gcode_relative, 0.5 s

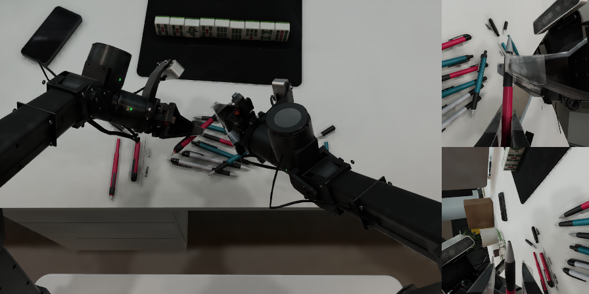R 348 0 140, 63 66 -41, -29 -30 -91, 26. L 316 45 140, -7 -88 -48, -41 -41 81, 10. Camera 0 1 850, 37 0 -93, 0 -100 0

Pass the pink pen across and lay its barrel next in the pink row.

T1 G91 G1 X-3.9 Y5.5 Z6.8 A-2.1 B-2.1 C18.6 S33.5
T2 G91 G1 X-0.8 Y9.6 Z-6.5 A-1.8 B-16.9 C-5.3 S0.0
